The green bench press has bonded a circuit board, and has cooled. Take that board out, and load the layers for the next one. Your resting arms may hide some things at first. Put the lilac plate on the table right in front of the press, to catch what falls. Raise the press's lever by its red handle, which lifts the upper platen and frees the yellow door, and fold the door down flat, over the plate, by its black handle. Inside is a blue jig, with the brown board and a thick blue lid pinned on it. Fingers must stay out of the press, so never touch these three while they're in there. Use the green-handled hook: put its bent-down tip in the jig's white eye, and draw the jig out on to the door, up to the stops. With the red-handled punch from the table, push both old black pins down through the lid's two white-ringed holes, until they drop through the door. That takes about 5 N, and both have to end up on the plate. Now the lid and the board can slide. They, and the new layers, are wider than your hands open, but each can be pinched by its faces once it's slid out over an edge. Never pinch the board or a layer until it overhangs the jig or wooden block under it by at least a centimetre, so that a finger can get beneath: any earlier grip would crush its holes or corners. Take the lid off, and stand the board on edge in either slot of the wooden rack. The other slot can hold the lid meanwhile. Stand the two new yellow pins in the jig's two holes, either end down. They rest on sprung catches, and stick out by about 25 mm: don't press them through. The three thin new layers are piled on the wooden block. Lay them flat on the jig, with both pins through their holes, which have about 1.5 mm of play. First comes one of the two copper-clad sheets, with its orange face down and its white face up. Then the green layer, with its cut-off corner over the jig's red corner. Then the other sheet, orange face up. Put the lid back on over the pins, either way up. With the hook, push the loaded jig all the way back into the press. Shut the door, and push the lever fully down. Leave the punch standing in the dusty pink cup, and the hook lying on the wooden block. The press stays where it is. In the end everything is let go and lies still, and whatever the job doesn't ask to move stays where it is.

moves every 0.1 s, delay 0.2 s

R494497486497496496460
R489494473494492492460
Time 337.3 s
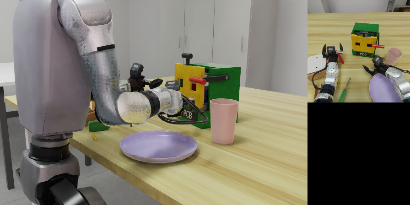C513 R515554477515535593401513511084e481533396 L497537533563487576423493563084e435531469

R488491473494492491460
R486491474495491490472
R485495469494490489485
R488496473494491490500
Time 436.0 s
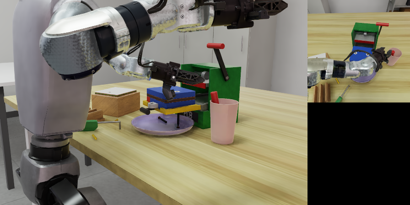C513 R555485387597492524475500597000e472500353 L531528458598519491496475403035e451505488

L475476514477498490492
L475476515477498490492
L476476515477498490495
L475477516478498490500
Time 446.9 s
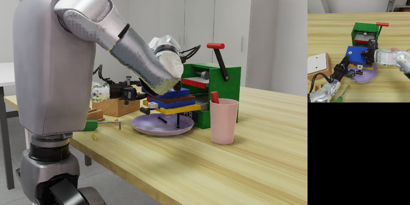C513 R513538482528567568424472559038e503517408 L496542497595502532502400501027e415518488

R499496500
R497498501
R496499501
R496499501
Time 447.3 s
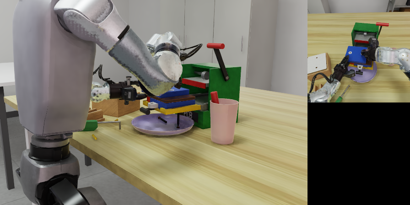C513 R513536482527567569424471558038e502518409 L496541497595502532502400501027e415518488

R496499502
R497500501
R498500501
hold
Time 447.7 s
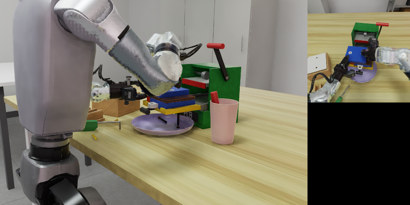C513 R513536482527567569424471558038e502518409 L496541497595502532502400501027e415518488

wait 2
L500499501
L501499502
L501500502500499500472
L500500502501499500472
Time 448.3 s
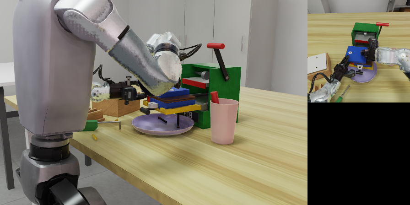C513 R513536482527567569424471558038e502518409 L496541497595502532502400501027e415518488

L499500502501499500484
L499500501500500500484
L499500501500500500484
hold
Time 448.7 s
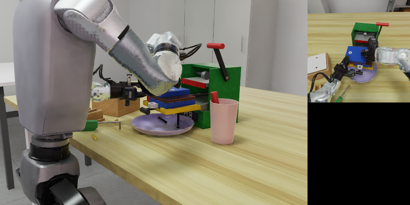C513 R513536482527567569424471558038e502518408 L497541497595502532501400501016e415518488

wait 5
R507501487
R515502474501500498500
R519501466501500497500
R512498477
R510498476501499497500
R510502470501499497500
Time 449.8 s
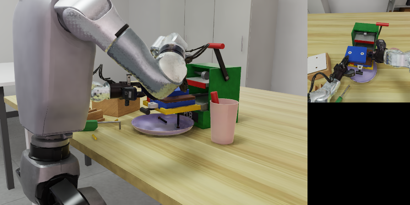C513 R518537474529567569423473558038e503518400 L497541497595502532501400501016e415518488

R513503462501500496500e491503464
R508500476501500496500e491504478
R503500475501500495500
R498504468501501493500
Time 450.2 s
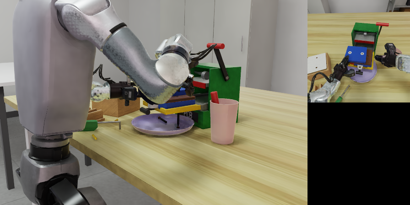C513 R521539463529566569422474557038e501518390 L497541497595502532501400501016e415518488

R495508460500501492500
R498501475502501493500
R494500478502500493500 L498500498
R488505474502501493500 L495499497
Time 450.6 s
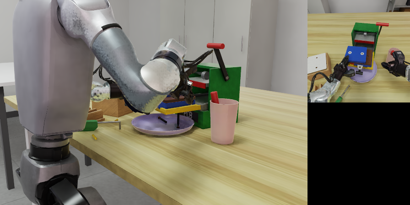C513 R519542452533564569421479557038e495519379 L497541497595502532501400501016e415518488

R484509466500501492500 L494498495
R491502478501501493500 L496498495
R491501479501500492500 L498491496
R486506474501500492500 L500485497
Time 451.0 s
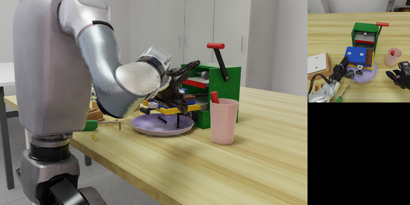C513 R514545442537562569420483558038e485518368 L495541497594502533502400501016e414518488

R482510466500500491500 L500479496
R489502479501500492500 L502481497
R489501480501499492500 L505477498502501496490
R484505475501499493500e472476484 L507474500503501496490
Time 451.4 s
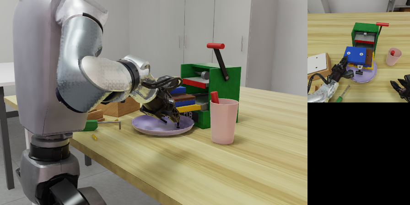C513 R509548432541559569420488559038e474513359 L494538496594504533504400502016e412516489

R478511467500500493500e466470484 L508469501504502495490
R485506479501499494500 L506476500503502496490
R484506479501499494500 L513473503505502493490
R480510473500499494500 L520468506507502491490
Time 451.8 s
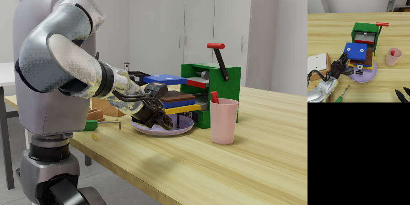C513 R504550423546555570419493559038e464506354 L495531497595502532502400500016e413514491

R475514465499500494500 L524461510509502488490
R481509477499499496500 L517473506507502492490
R487505489 L517473508507502492490
R491502496 L519468510508502491490
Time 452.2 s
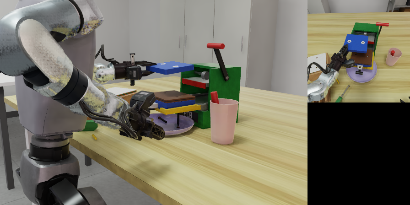C513 R499553415551550570419499559038e456501353 L501522500595492531494400493016e416512493

R492503496 L523461513510502489490
R492504495 L515472509507501492490
R492504496 L514473512506499493490
R493504496 L516469516507499494490
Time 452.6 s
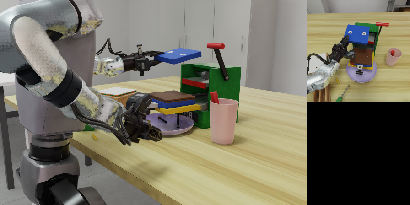C513 R498553414551549571419501558038e454500353 L507513503594482528485402485016e421511494

R495503497 L520462521508498493490
R497502498 L513474516505499495490
R498501499 L513480520503498498490
L516480527502497500490
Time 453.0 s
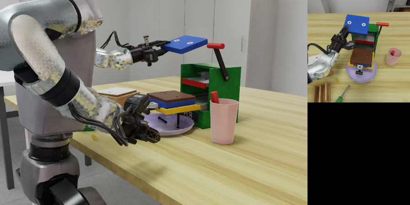C513 R497554413551550570419500558038e454500353 L513505509593475527480405477016e426508496

L519476534501496500490
L521494532495497505490
L522510529489499509490
L515510518491500507490
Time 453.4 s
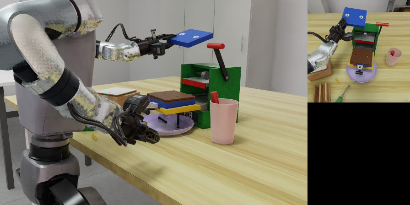C513 R497554413550551570419500558038e454500353 L518500517593476529483405475016e431505496

L512513508491502507490
L513515499491504506490
L515514496490505506490
L511511497493504503490
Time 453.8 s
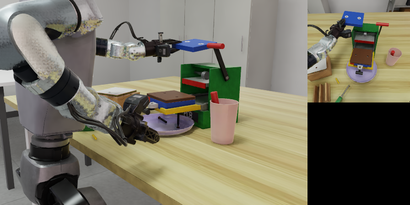C513 R497554413550551570419500558038e454500353 L523507523595491531495401487016e436504496

L507507499496502501490
L505505499498502500490
L505502499
L505501498499501499490
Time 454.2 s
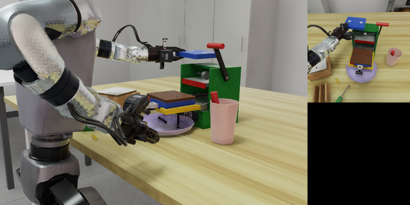C513 R497554413550551570419500558038e454500353 L526514523596500528501400496016e439504494

L505500498499501499490
L504500498
L504501498499501499490
L504498498
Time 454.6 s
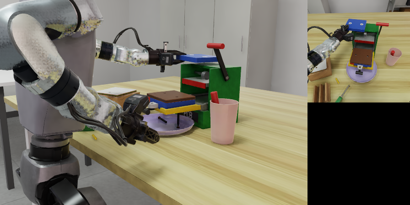C513 R497554413550551570419500558038e454500353 L526517522596502528502400498016e441505494

L504495499
L504493499
L504492498
L504492498
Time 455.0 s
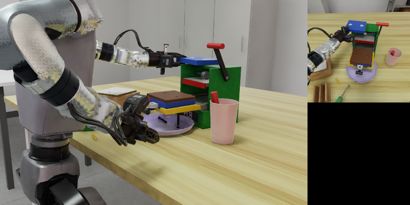C513 R496554413550551570419500558038e454500353 L526519523596503527503400499016e441506493

L504492498
L503493499
L502495499
L501497499
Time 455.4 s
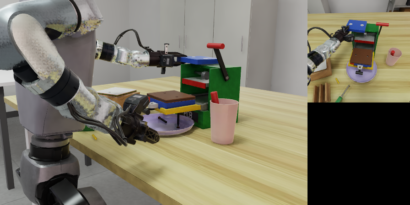C513 R496554413550551570419500558038e454500353 L527518522596502527502400499016e442506493

hold
hold
hold
hold
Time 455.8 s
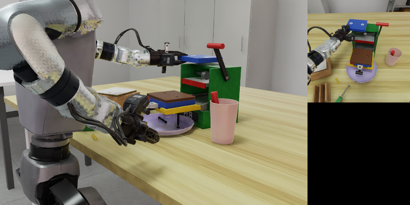C513 R496554413550551570419500558038e454500353 L527517522596501526501400499016e442505493

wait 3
L499503502
L499506502500499499490
L499507503
L499509501
L499511501
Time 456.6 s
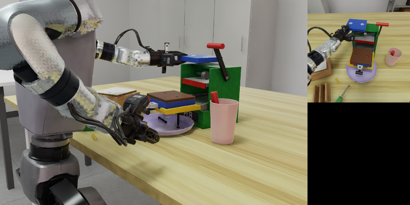C513 R496554413550551570419500558038e454500353 L528518522596500527500400499016e442506493

L499512500
L499512500
L499510500
L499507500
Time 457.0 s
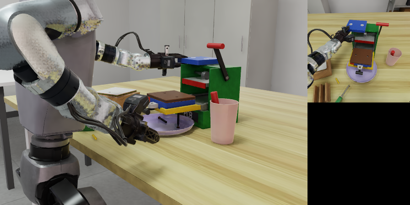C513 R496554413550551570419500558038e454500353 L528520523596499528499400499016e444506492

L499507500
L499507500
L499507500
L499507500
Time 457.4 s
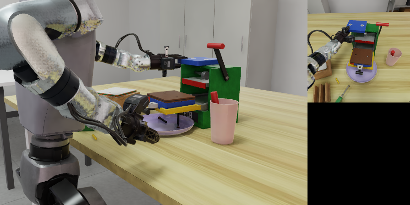C513 R496554413550551570419500558038e454500353 L528520523596498527498400499016e444507491

L499506500
L499506499
L500500500500500500490
L500500500
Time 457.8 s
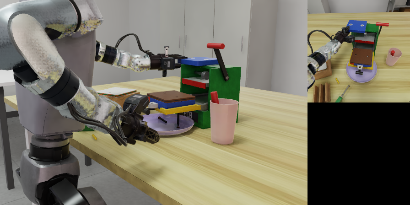C513 R496554413550551570419500558038e454500353 L528520523596498527498400499016e444507491

hold
hold
R509495510499500501482 L500501500500500501518
R517490521499500503482 L500501500500500501518
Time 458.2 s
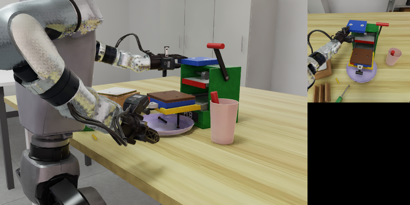C513 R496554413550551570419500558038e454500353 L528520523596498527498400499016e444507491

R524486528498500505491 L500499500500500500514
R517490520498501505500 L500496500
R516491519498501506500 L491497498
R519489522498501506500 L483498496
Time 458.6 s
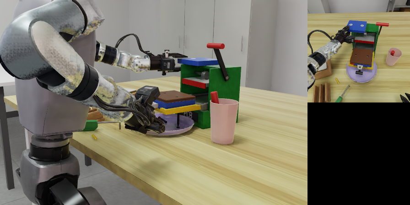C513 R502550420548553570418499557021e461503353 L528521522596500527500400499033e443507492

R524486528498500506500e547514511 L478497493
R515491518498500505500e536507509 L487494492
R514493518497501506500 L486495491
R518490522498501506500 L481498491
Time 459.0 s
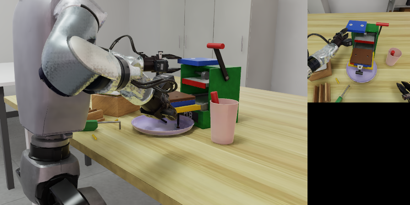C513 R509546429545556569418496557021e474508356 L521522521596500527500400498033e436508494

R523486529497500506500 L475500491
R515495516496501506500 L484496492
R512496519496501507500 L486502487502503497500
R514494525496501508500 L484510483503505498500
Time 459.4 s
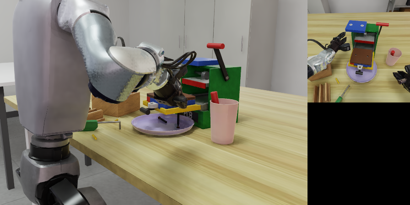C513 R516541438542560569418492557021e487511364 L514524518596501527501400499033e428509495

R516489534497500508500 L480518479504506499500
R510497521497500508500 L487512484503504499500
R505499523496500508500 L485512484502504499500
R504496531496501508500 L480515484501504500500
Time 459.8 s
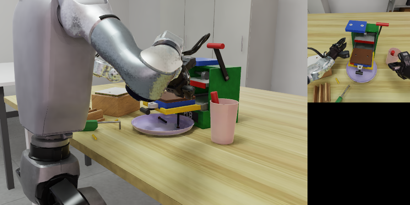C513 R520538447537565567418488556021e498512375 L508528512598499522499400497033e422510494

R502492541497500509500 L474520481501505501500
R502498525497501507500 L483512485501504500500
R500499525497501507500 L481511486500503500488
R499497532497501507500 L476514484499503500488
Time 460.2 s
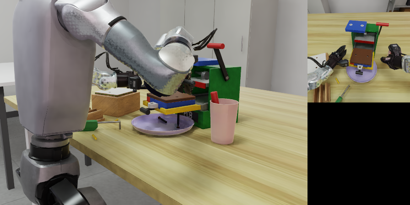C513 R520538458529571564419482557021e505513388 L501535507598499518500400496033e417512493

R497494542497500508500 L470518482498503501494
R500496527497501505500e501501535 L481511487
R503500513e496505519 L482508489
R506499505 L481508490499501500500
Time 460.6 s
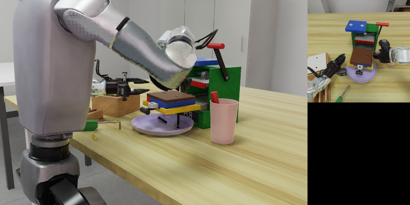C513 R518539469522577560421478557021e507513400 L493540501599500514500400498022e411512492

R508498505502501498500 L479509489
R506496506503501499500 L482507491498502501500
R505495506503500499500 L485506492
R504494506503500499500e494506509 L488506493
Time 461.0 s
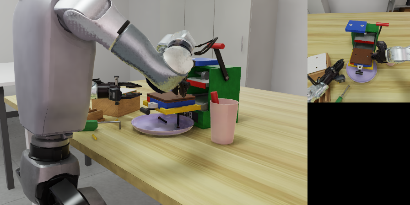C513 R518542470521579558422477558021e505515403 L487542498599500514500400499022e408512490

R504494507503500499500e494507510 L490506493
R506492505503501498500 L496505496
R509490503502502497500 L501504498
R505490505502501498500 L504503499
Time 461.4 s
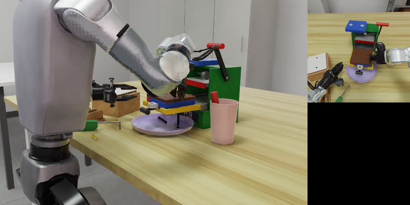C513 R517544471519579559422476557021e503517405 L484544497599500513500400500022e406512490

R504489506502500498500 L505504499
R504489506503500498500e498501508 L502504499
R503492504e497502506 L500504499
R503495502 L498503499
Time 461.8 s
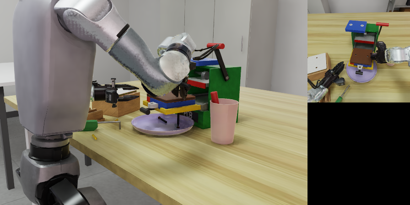C513 R518543471521578559422477558021e503517405 L486544496599500512500400500022e407512490

R503498499 L498503499
L498503499
L498503499
L498503499
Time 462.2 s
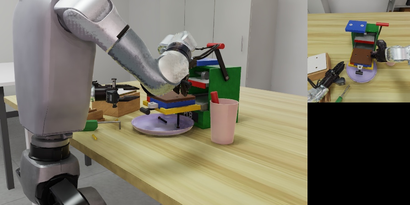C513 R519541472522577560422477558021e503518406 L486544496599500512500400500022e407513490

L498502500
hold
hold
hold
R500503501
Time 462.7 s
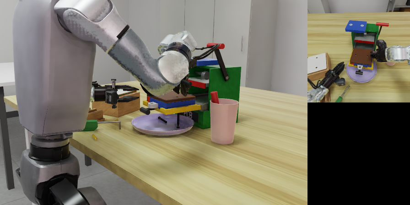C513 R519541472521577560422476558021e503518406 L486545496599501512501400500022e407513490

R499507502
R499509501
R499510500
R499507501
R498505503e494505507
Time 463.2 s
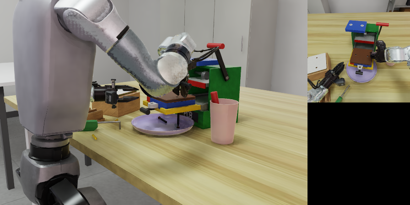C513 R519543472522577560422476558021e502519407 L485545496599501512501400500022e407512490

R493503510e493504513
R492502515
R494501515
R492501516
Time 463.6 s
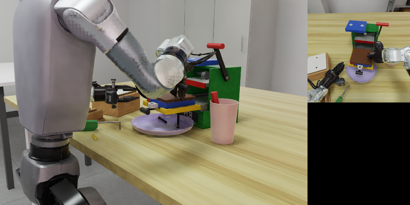C513 R517544475521577561422476558021e500520409 L485545496599501512501400500022e407512490

R492502514
R492502514
R494502509
R497501505
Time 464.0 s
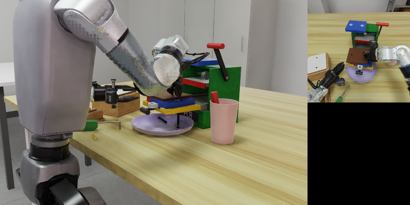C513 R515544480521577560422476558021e499520414 L485545496599501512501400500022e407512490

R498501502
R499497500
R499493499
R500487498
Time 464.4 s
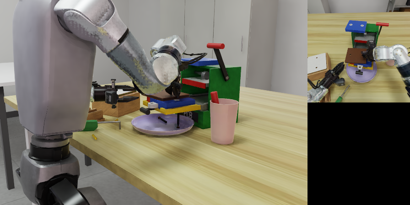C513 R514544482522577560422476559021e499519415 L485545496599501512501400500022e407512490

R499483498
R499488499
R498494500
R498498500
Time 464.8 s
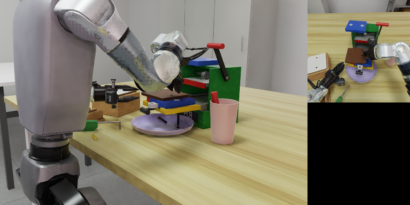C513 R515540481523577560422477559021e499518416 L485545496599501512501400500022e407512490

hold
hold
hold
hold
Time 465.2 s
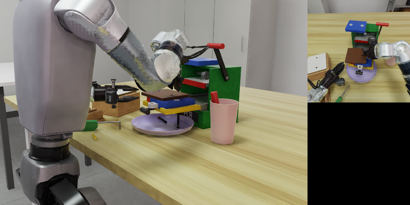C513 R515539481522577560422477559021e499518416 L485545496599501512501400500022e407512490

hold
hold
hold
R503494499500505499500 L493496497499496500500
